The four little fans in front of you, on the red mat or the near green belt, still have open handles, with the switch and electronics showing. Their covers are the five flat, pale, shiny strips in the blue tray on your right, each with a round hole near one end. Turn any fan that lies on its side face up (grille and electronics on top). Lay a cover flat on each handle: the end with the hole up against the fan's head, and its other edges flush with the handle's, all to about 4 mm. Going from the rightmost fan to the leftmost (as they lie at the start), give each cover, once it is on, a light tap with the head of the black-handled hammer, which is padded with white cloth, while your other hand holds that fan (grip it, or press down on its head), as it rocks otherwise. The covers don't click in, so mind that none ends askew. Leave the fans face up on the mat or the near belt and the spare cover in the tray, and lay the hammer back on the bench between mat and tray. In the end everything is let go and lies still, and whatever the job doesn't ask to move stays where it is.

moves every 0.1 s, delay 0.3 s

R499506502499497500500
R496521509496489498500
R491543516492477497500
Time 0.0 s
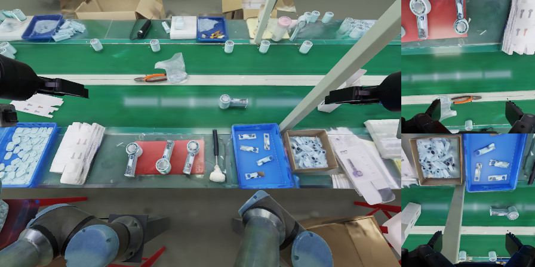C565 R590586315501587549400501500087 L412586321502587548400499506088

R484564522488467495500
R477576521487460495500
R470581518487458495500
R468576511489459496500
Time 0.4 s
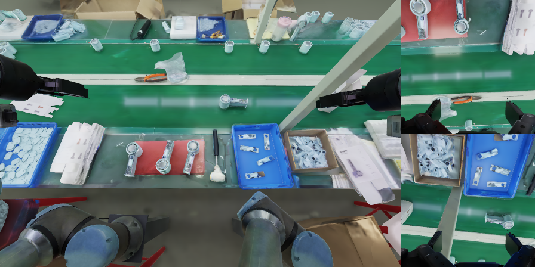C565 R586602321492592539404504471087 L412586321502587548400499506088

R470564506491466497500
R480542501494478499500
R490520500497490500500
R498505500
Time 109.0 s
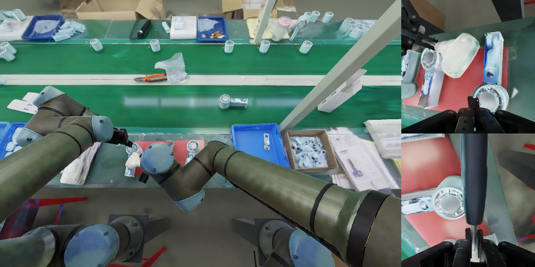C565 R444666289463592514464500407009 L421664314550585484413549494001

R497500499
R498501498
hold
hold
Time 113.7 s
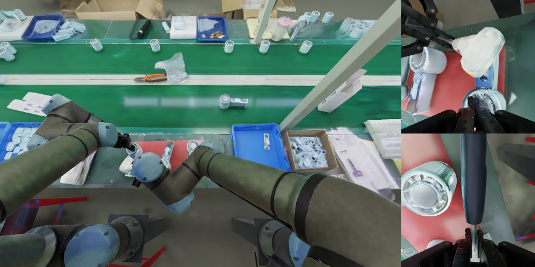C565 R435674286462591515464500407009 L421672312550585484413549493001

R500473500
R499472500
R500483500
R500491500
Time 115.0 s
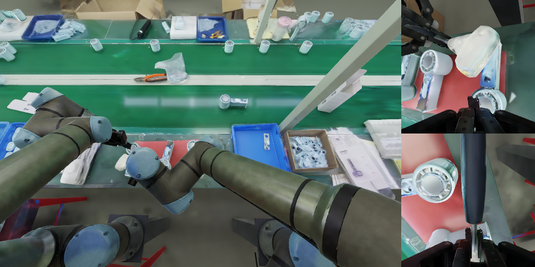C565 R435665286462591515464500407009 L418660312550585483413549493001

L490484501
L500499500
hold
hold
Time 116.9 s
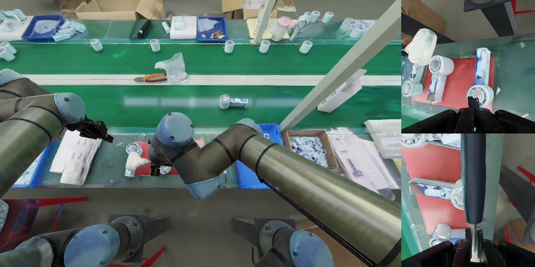C565 R453649289459591500498500400009 L409647312550585484413549493001

R506503504502496498491
R510506507502493497491
R513507509502491497491
R517509510503489496491
R520510511504487495491
R524512511504485494491
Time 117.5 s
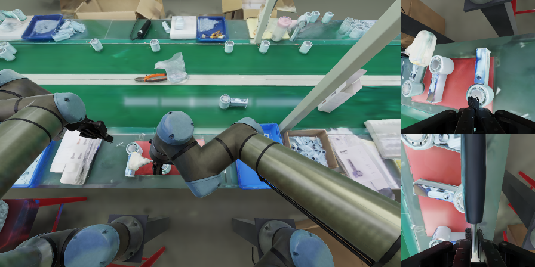C565 R456650291462593500505502400009 L409647312550585484413549493001

R527514511503483494491
R528513511502481494491
R530514511502479494491
R532514511501478494491
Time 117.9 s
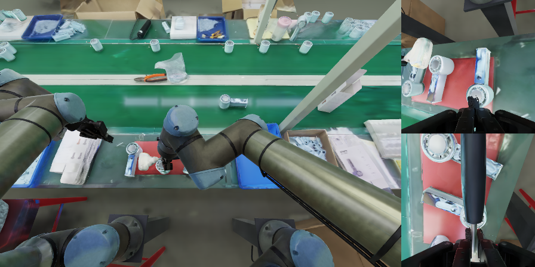C565 R465654296469595497526506404009 L409647312550585484413549493001

R533513511501477494491
R535513509500477494491
R535512508500476495491
R536512507499476496491
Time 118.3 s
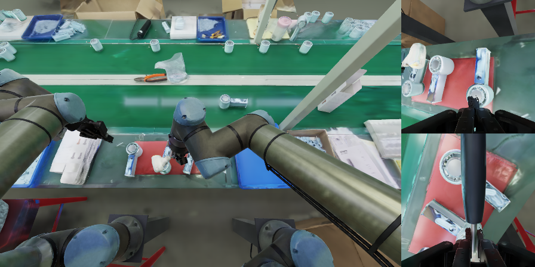C565 R476659300478597491552504415009 L409647312550585484413549493001

R536512505498475497491
R536511503497475497491
R535509502496475498491
R534508501496476499491
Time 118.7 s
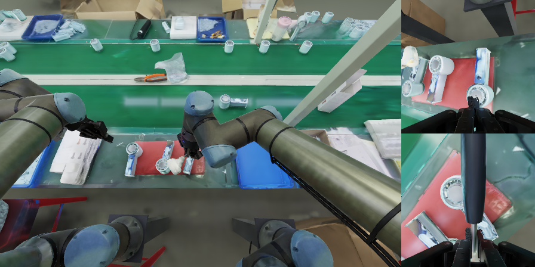C565 R489663302487598485576500434009 L409647312550585484413549493001

R532507501495477500491
R531507499495477501491
R530506497494478501491
R528504498495480502491
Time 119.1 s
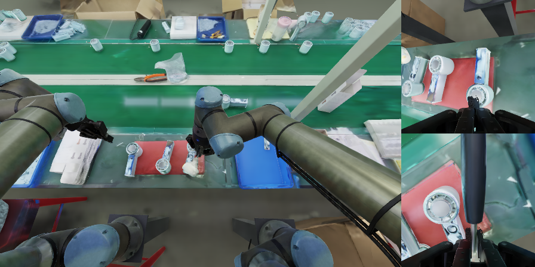C565 R500666303493597478590497457009 L409647312550585484413549493001

R525504497495482502491
R522503497495484502491
R519503496495486502491
R516502497496488502491
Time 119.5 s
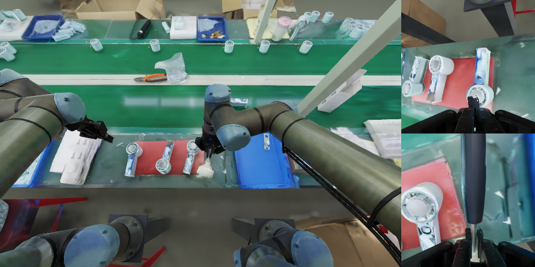C565 R510668302498595470598496482009 L409647312550585484413549493001

R513501498497490503491
R510501498497493502491
R506501498498496501491
R503501499
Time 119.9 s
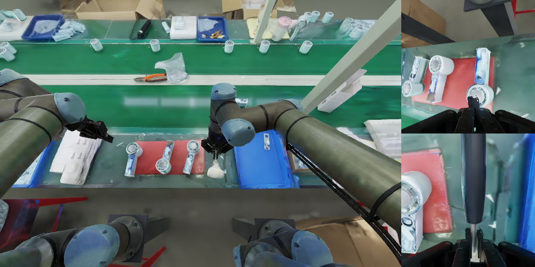C565 R516668301500594465600499498009 L409647312550585484413549493001

hold
hold
hold
hold
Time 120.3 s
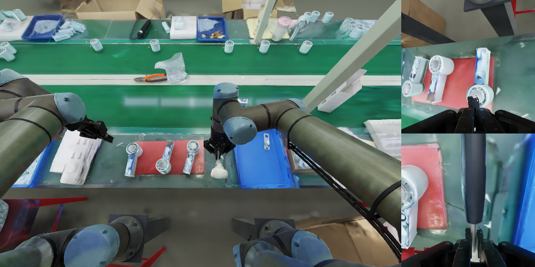C565 R517669301501593464600500501009 L409647312550585484413549493001

R500505500 L500500500500500500540
R500510500 L500500500500500500540
R500514499 L500500500500500500540
R500515498 L500500500500500500536
R500515499 L500500500500500500524
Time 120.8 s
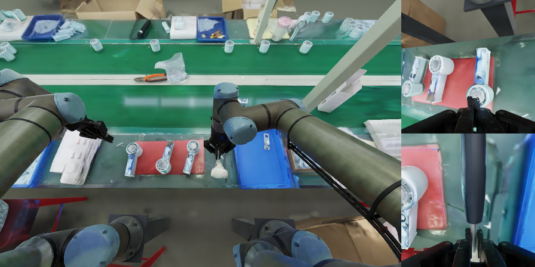C565 R517670301501593464600500501009 L409647312550585484413549493021

R500514499 L500500500500500500511
R500509499
R500509498
R500509499
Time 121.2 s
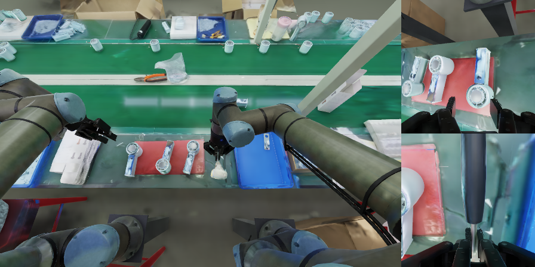C565 R517675301501593464600500501009 L409647312550585484413549493051

R500510499
R500509499
R500508499
R500508499
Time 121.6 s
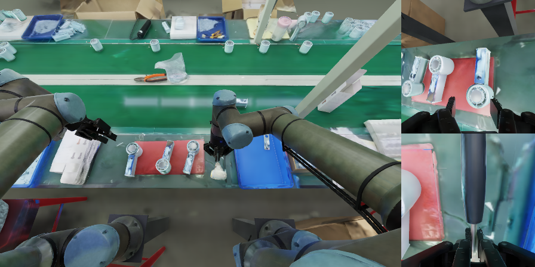C565 R517678301501593464600500501009 L409647312550585484413549493051

R500507499
R500507498
R500506498
R500506499
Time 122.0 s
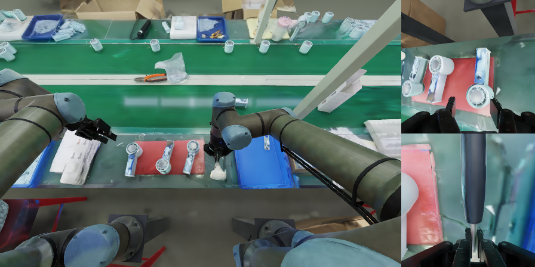C565 R517681301501593464600500501009 L409647312550585484413549493051

R500505499
R500505499
R500504499
R500504499
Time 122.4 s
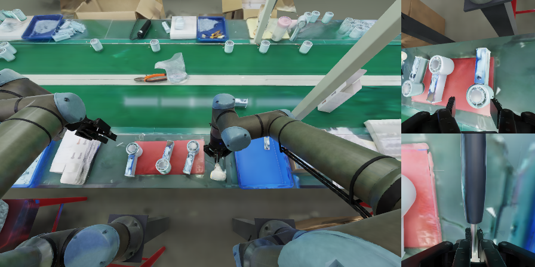C565 R517682301501593464600500501009 L409647312550585484413549493051

R500503499
R500503498
R500504499
R500504498
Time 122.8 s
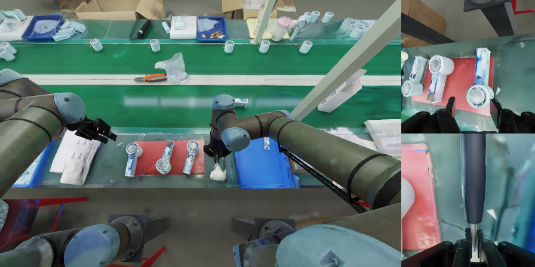C565 R517683301501593464600500501009 L409647312550585484413549493051

R500504499
R500503498
R500503499
R500503499
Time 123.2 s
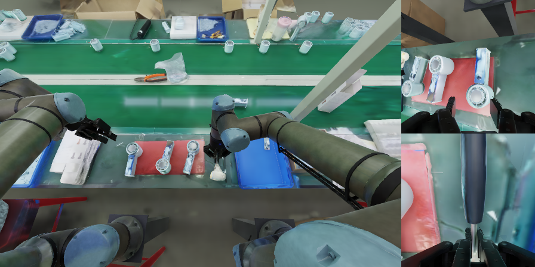C565 R517684301501593464600500501009 L409647312550585484413549493051

R500504499
R500504499
R500503498
R500501499
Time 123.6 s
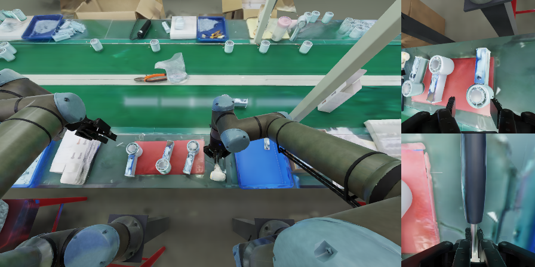C565 R517685301501593464600500501009 L409647312550585484413549493051

R500501498
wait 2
R500500499500500500540
R500500500500500500540
R500480500500500500540
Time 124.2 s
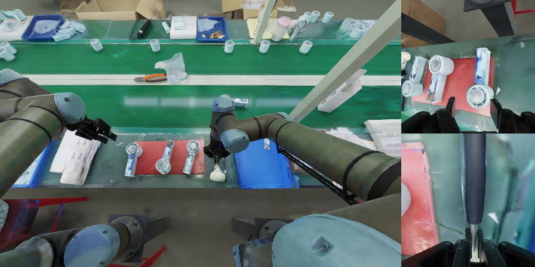C565 R517686301501593464600500501009 L409647312550585484413549493051

R500460500500500500529
R500444501500500500517
R500444501500500500505
R500444502
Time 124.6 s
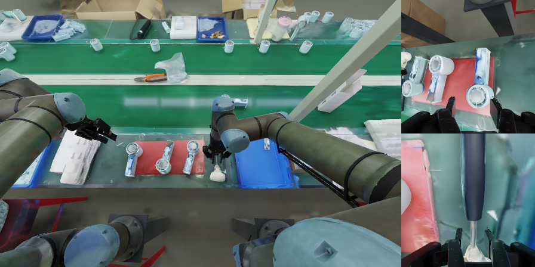C565 R517680300501593463600500501045 L409647312550585484413549493051

R500443501
R500463501
R500483501
hold
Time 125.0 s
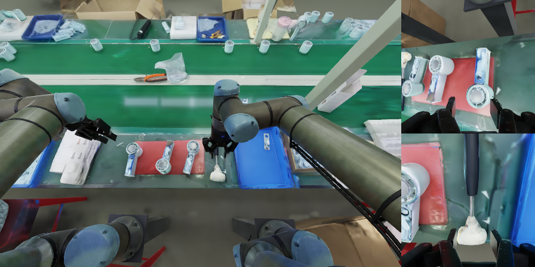C565 R517660300501593463600500501050 L409647312550585484413549493051

hold
hold
hold
hold
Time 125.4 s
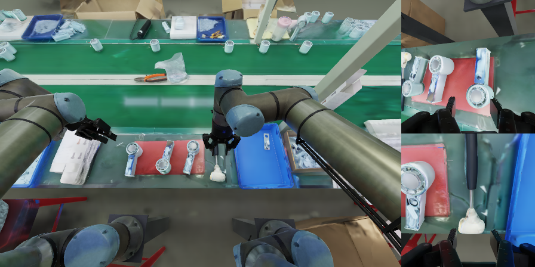C565 R517656301501593463600500501050 L409647312550585484413549493051

hold
hold
hold
hold
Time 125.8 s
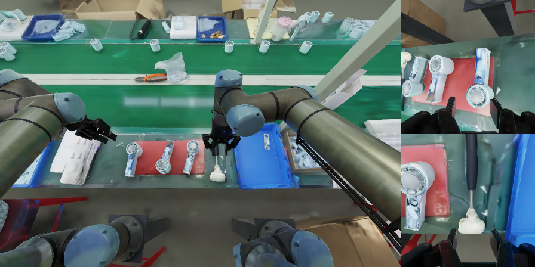C565 R517656301501593463600500501050 L409647312550585484413549493051

hold
hold
hold
hold
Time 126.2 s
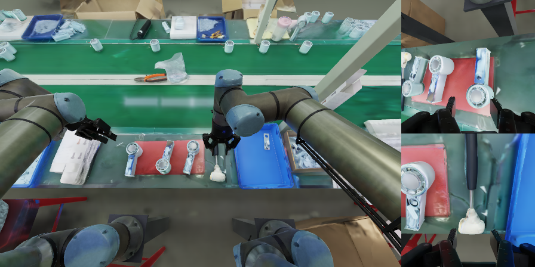C565 R517656301501593463600500501050 L409647312550585484413549493051

hold
hold
hold
hold
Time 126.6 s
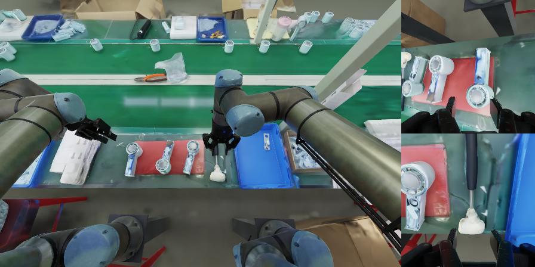C565 R517656301501593463600500501050 L409647312550585484413549493051

done
